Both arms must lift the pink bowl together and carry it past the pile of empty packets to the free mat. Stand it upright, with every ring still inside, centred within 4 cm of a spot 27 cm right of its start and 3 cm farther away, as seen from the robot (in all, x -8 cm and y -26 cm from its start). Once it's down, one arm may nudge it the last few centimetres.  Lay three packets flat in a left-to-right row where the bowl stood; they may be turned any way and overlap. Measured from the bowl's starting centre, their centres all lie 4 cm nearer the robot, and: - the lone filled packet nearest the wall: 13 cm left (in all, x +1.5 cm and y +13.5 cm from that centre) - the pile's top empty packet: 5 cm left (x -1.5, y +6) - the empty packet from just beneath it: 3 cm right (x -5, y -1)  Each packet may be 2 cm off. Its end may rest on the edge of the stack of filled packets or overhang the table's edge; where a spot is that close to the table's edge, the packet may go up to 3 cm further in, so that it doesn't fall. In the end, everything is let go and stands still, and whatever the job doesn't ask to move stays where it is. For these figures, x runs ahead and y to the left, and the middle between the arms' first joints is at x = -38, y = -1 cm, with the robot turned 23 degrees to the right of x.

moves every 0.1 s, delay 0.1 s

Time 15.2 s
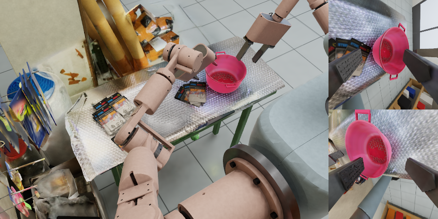C553 R584711471460591485585542530081e662672445 L543711456543575550575439526082e480663350

R502485501 L498487498
R501491501 L498492499
R500498500 L499497500
hold
hold
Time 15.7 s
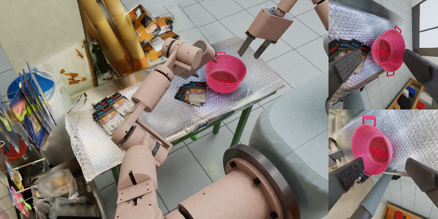C553 R584706472460591486585542530081e662669446 L542707455543575551575439526082e478662351

L497502498e498502499
L488508492497499501500e496505496
L477516484494498504500e494508494
L466522476492498506500e491512491
L456526468489497507500e489515488
L447528460487495508500e487518485
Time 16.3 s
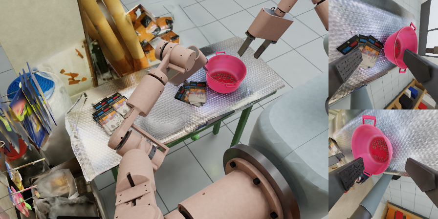C553 R584706472460591486585542530081e662669446 L530713447537582544578447534082e475665348

L441528454487494509500e485520482
L436528448486493509500e485520480
L434526443485492509500e485519480
L435521440484492510500e487518480
L438517439485492510500e488516480
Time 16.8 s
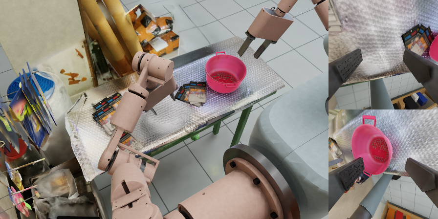C553 R584706472460591486585542530081e662669446 L498727420517596523579473554082e468675338

L444512442487492508500e488515480
L450509445488493507500e490513482
L460506454489494506500e493510485
L472503465492495505500e495507490
L484501479496497503500e496505493
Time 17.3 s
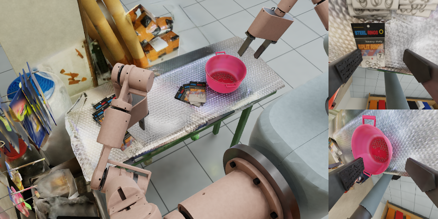C553 R584706472460591486585542530081e662669446 L472732392502600502573497568082e463681330

L494501492e498502497
L499501498
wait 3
R499500500e499500500
R497500499501497500500e497499500
R494501497502494501500e495499500
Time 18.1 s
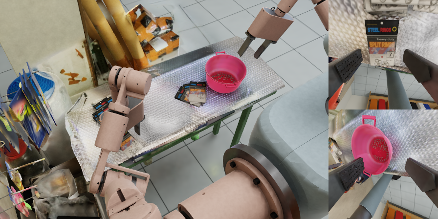C553 R584706472460591486585542531081e661669446 L469732389500600500572500569082e462683328

R490501496502492501500e493499500
R487502495502490501500e489498501
R485501494503488501500e487497501
R483501492504486502500e486497501
R480502490504484502500e484496500
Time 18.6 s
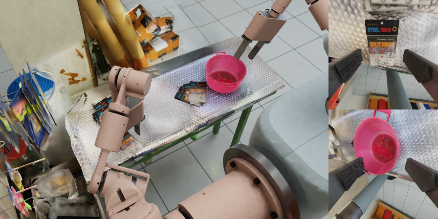C553 R579707469461591483576542549081e657668447 L469732389500600500572500569082e462683328

R478503489505482502500e481495500
R477502489505480502500e479494500
R476502488506478502500e478493500
R475501486506477503500e478492500
R475502485507476503500e477492499
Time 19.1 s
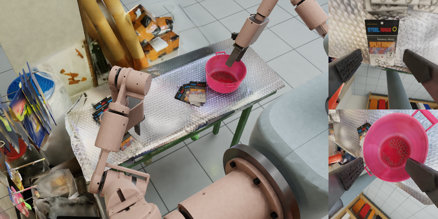C553 R567708463465591478550538578081e647665447 L469732389500600500572500569082e462683328

R475502485507475503500e475491498
R475502485507474502500e474489498
R476502485508473502500e474488497
R476501484509473502500e475487497
R477501485509473502500e476487496
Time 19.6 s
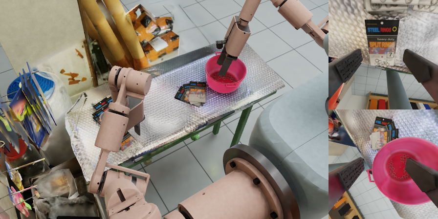C553 R555710456473593475503526596081e634660446 L469732389500600500572500569082e462683328

R479501486508472502500e475486495
R481501486508472501500e476486494
R482501488509472501500e477485494
R483501489509473501500e478485493
R485501490509473500500e478485493
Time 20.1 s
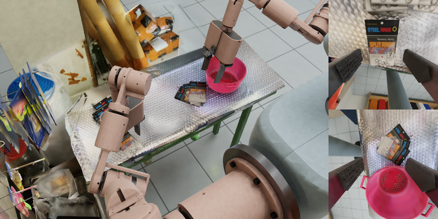C553 R545711449482596478451510586081e622653443 L469732389500600500572500569082e462683328

R486500491508474500500e479485492
R488500493508475499500e480485492
R489500495508476499500e481485492
R490499496507477499500e483486492
R492499498507479498500e484487492
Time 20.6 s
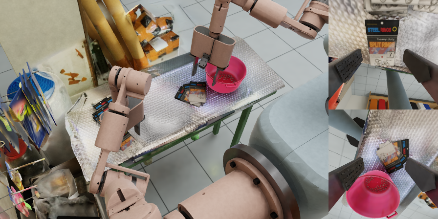C553 R539712445492599487415500553081e612646439 L469732389500600500572500569082e462683328

R492498499507481498500e485487492
R493497499506482498500e488489493
R495498500505484498500e490490493
R496498501505486498500e492492494
R497498501504489499500e493493495
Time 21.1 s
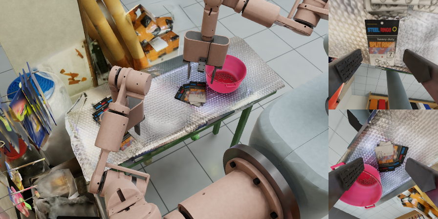C553 R535711445498600496402499521081e605640435 L469732389500600500572500569082e462683328

R497498501503491499500e495494496
R498499502502493499500e495495496
R498499500501497499500e497497497
Re499499499
hold
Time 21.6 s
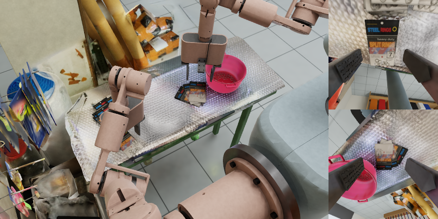C553 R534711445500600500400500509081e602638433 L469732389500600500572500569082e462683328

hold
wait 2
R497521502e499513496
R494562502e496534485
R498572498500499500500e497538483
R502539495e500521492
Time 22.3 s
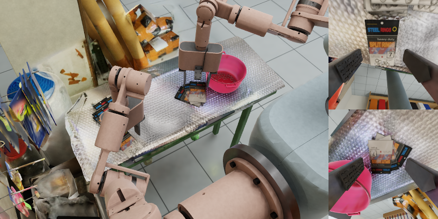C553 R533726447500600501400500508082e601643430 L469732389500600500572500569082e462683328

R501509497
hold
hold
hold
R501501501500501500495 L500502500
R502502502500501500495 L500504499
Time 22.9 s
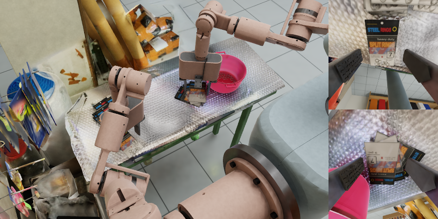C553 R533732446500600501400500508080e601648428 L469732389500600500572500569082e462683328

R503503502 L499505499
R503502501 L499505499
R503502501 L500504499
R502502501 L500503499
R501502500 L500503499
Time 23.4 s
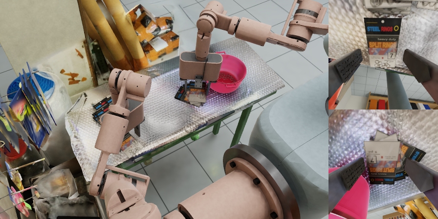C553 R534733446500600501400500508078e602649428 L469734388500600500572500569082e462684327

L500503500
R500501500 L500503500
L500503500
R500501500 L500503500
R500502500 L500502500e495498499
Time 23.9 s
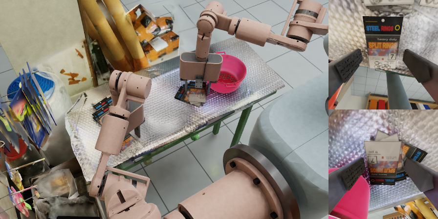C553 R534733446500600501400500508078e602650428 L469735388500600500572500569082e462684326

L500503500e495498499
L499503500
R500501500 L499502500
L500501500
R500502500 L500502500
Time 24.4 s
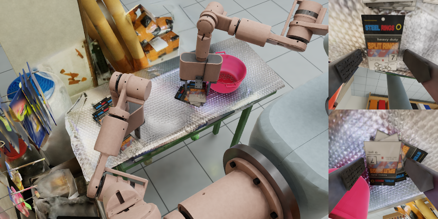C553 R534733446500600501400500508078e602650428 L469737388500600500572500569082e461684326

R500503500 L500503500
R500503500 L500503500
hold
hold
hold
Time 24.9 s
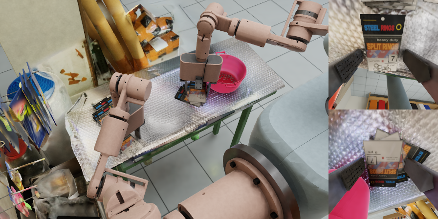C553 R534734447500600500400500509078e602650428 L469738388500600500572500569082e461684326

hold
R502501500 L500501500
R503503500 L500503500
R502503500 L500503500
R501503500 L500503500
R500502500500500500495 L500502500500500500495
R500501500500500500495 L500501500500500500495
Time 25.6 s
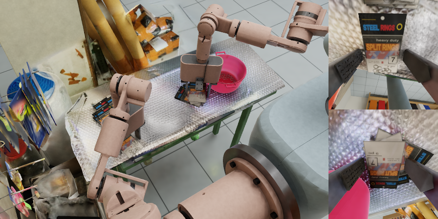C553 R535736446500600501400500508077e603651428 L469739388500600500572500569081e461685325

R500500500500500500495 L500501500500500500495
R500500500500500500495 L500500500500500500495
R500500500500500500495 L500499500500500500495
R500500500500500500495 L500500500500500500495
R500500500500500500495 L500500500500500500495
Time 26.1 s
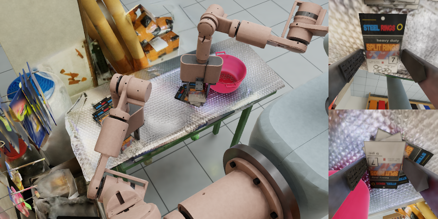C553 R534736446500600501400500508069e603651428 L469739388500600500572500569073e461685325

R500500500500500500495 L500500500500500500495
R499500500500500500495 L500500500500500500495
R500500500500500500495 L500500500500500500495
R500500500500500500507 L500500500500500500495
L500500500500500500495
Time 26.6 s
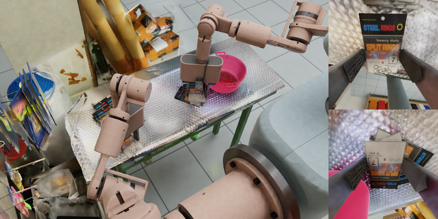C553 R534736446500600500400500508067e603651428 L469739388500600500572500569067e461685325

L500500500500500500495
R500494500 L500494500500500500507
R500488500 L500488500
R498487499 L500486500
R496488499 L500485501
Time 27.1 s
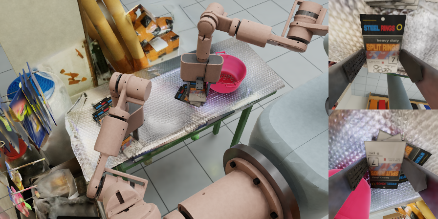C553 R535734446500600501400500508067e603650429 L469736387500600499572501569067e461684326

R495489498 L500485501
R495491497 L500487501
R497495498 L500494500
R499498500
hold
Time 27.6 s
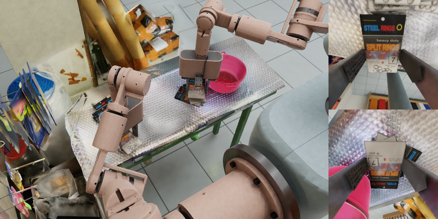C553 R534730446500600501400500508067e602648429 L469731388500600500572500569067e461682328

hold
R499500499e500500500
R497500498500503501500e500501499
R494501496500506502500e500502499
R490502494500508503500e499502497
R487502492501510503500e497502496
R485502490500513504500e497503495
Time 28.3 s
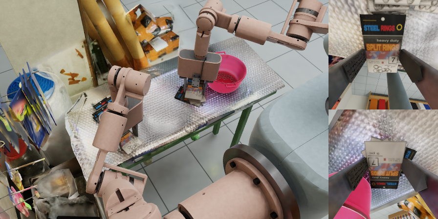C553 R531730445497600501402497519067e601649428 L469731388500600500572500569067e461682328

R482502488500514505500e497504495
R480502486499515505500e496503494
R479502484499517506500e496503493
R478501482498519506500e497505494
R477501481497519506500e496504493
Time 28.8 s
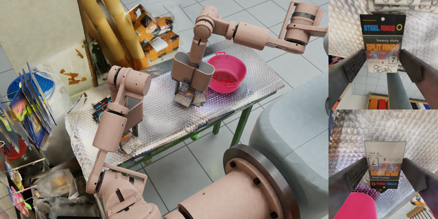C553 R521730438488599503414488550067e600650426 L469731388500600500572500569067e461682328

R476500479497519507500e496505493
R477499478496519507500e497505493
R477499477495519507500e497505493
R477499477494519507500e497504493
R478498476493518506500e497504493
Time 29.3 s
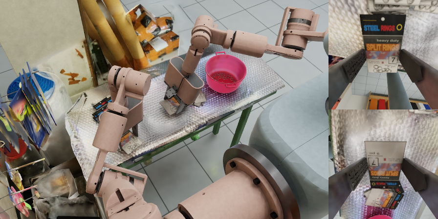C553 R508730427476597502442484580067e598653422 L469731388500600500572500569067e461682328

R480497477493517506500e497504493
R481496477493517506500e498505494
R483497478493515505500e498504494
R484496479493513505500e498503494
R486496481494512504500e498503495
